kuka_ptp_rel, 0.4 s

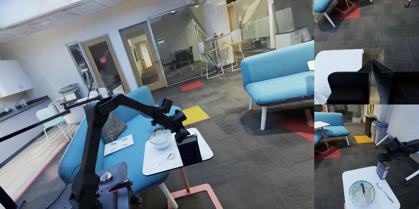R joints 32 126 81 -10 22 38, 475 222 179, 65 -4 -76, -18 -98 -11, 0. Camera 256 -441 623, 16 93 -33, 92 -26 -29

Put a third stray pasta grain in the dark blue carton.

PTP_REL {A1 0.01, A2 -0.09, A3 -0.01, A4 -0.06, A5 -0.05, A6 -0.18}
GRIP(16.2)
